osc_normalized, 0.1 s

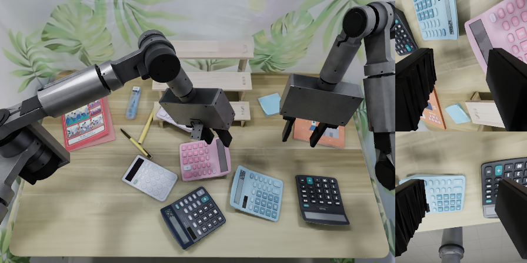R 417 -180 170, -24 5 -97, -23 -97 0, 58. L 420 19 162, -18 -43 -88, 37 80 -47, 42. Camera 118 81 779, 46 -2 -89, -2 -100 1

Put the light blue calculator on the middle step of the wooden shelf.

[0.001, -0.008, 0.004, -0.009, 0.001, -0.003, -0.61, -0.092, -0.022, -0.106, -0.043, 0.086, 0.005, -0.15]
